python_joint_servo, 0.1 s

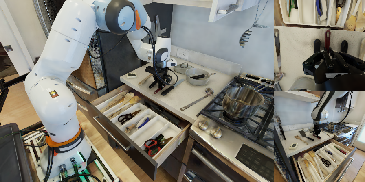R joints 1 36 6 -105 -6 142 3, 643 76 36, 0 -1 -100, -12 99 -1, 18. Camera -34 -491 652, 51 62 -60, 76 -65 -3
arm.servo_j([0.019, 0.634, 0.108, -1.829, -0.112, 2.484, 0.061])
arm.gripper.move(0.018)

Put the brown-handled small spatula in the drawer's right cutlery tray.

arm.servo_j([-0.057, 0.358, 0.125, -2.240, -0.079, 2.616, 0.022])
arm.gripper.move(0.000)
